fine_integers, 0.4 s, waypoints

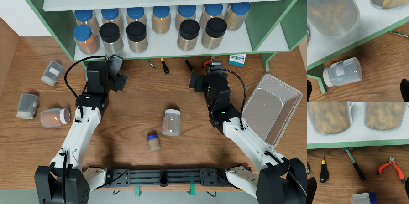R 409 -167 222, 93 3 -36, 2 -100 -4, 92. L 416 211 234, 82 -4 -58, -28 -90 -32, 91. Camera 22 34 916, 35 1 -94, -1 -100 -2
40854,-16720,22214,-25551,163,-17534,9153,41640,21117,23351,-25838,6092,-13522,9098

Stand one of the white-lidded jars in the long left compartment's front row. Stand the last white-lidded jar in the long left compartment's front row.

34539,-12037,20096,-28181,1073,-12616,9238,37449,28909,20138,-26090,11698,-7977,9240
